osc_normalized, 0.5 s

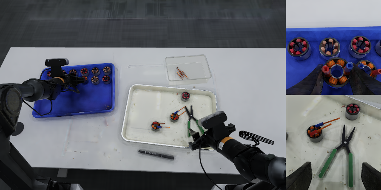R 216 -191 76, 65 29 -70, 41 -91 0, 67. L 455 333 53, 70 4 -72, 6 -100 0, 34. Camera -7 -8 718, 49 3 -87, 1 -100 -3

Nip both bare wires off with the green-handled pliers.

[-0.003, -0.001, -0.004, 0.000, 0.000, 0.000, -0.37, 0.026, 0.022, -0.160, -0.017, 0.012, 0.001, 1.00]
